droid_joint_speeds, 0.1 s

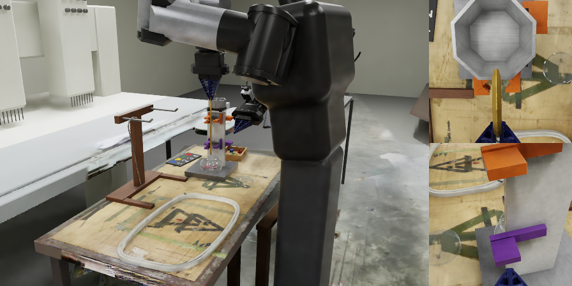R joints -33 -81 64 -93 13 -58 -38, 269 -169 130, 1 95 -31, 100 -1 1, 0. L joints -105 40 -65 -106 100 88 75, 289 -36 272, 3 -16 -99, -98 -19 0, 5. Camera -344 993 497, 49 -82 -30, -86 -52 0

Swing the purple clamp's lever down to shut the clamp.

[0.00, 0.00, 0.00, 0.00, 0.00, 0.00, 0.00, 1.00, -0.03, -0.05, 0.00, 0.07, 0.00, 0.00, 0.01, 1.00]
